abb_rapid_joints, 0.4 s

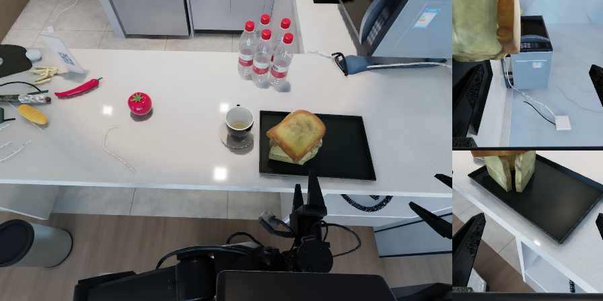R joints -59 104 -54 69 75 -121, 240 -400 185, 74 62 -26, 64 -77 0, 101. L joints -78 143 -79 -76 76 -79, 262 -136 156, 100 -5 1, -1 -1 100, 101. Camera 73 45 693, 45 2 -89, 4 -100 0
T_ROB_R: MoveAbsJ [-59.0,103.7,-54.2,68.7,75.2,-120.7], vmax, fine, tool0;
T_ROB_R: g_MoveTo 100.7;
T_ROB_L: MoveAbsJ [-78.4,143.3,-78.9,-75.7,75.9,-79.1], vmax, fine, tool0;
T_ROB_L: g_MoveTo 100.6;

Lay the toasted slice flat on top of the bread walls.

Stop;
